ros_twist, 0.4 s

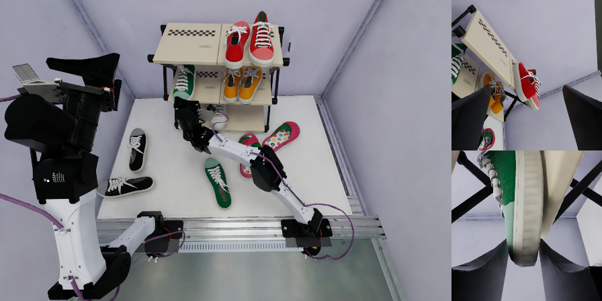R 469 216 263, 99 16 -4, -3 -2 -100, 37. L 266 275 568, 98 0 20, -18 -44 88, 87. Camera -113 16 849, 50 1 -86, -1 -100 -1

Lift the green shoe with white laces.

right_twist: {linear: {x: 0.001, y: -0.001, z: 0.006}, angular: {x: 0.00, y: -0.01, z: 0.00}}
right_gripper: {position: 0.062}
left_twist: {linear: {x: 0.000, y: 0.000, z: 0.000}, angular: {x: 0.00, y: 0.00, z: 0.00}}
left_gripper: {position: 0.088}
